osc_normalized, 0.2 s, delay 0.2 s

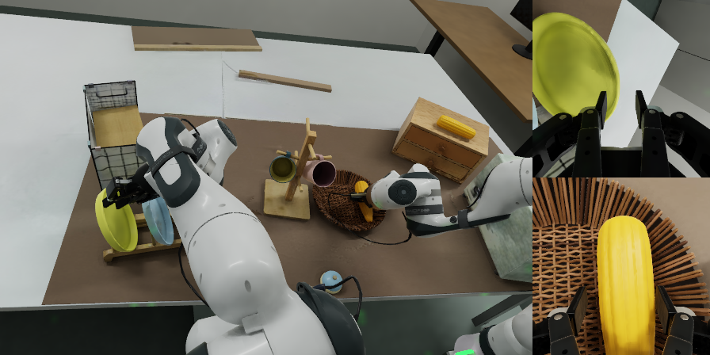R 516 -94 33, 56 -18 -81, -15 -98 12, 66. L 333 697 231, -5 73 -68, -36 63 69, 34. Camera -212 522 966, 64 -21 -74, -11 -98 18

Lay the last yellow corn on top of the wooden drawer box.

[-0.002, 0.000, 0.002, 0.000, 0.000, 0.000, -0.52, -0.001, -0.005, 0.002, 0.000, 0.000, 0.000, 0.22]
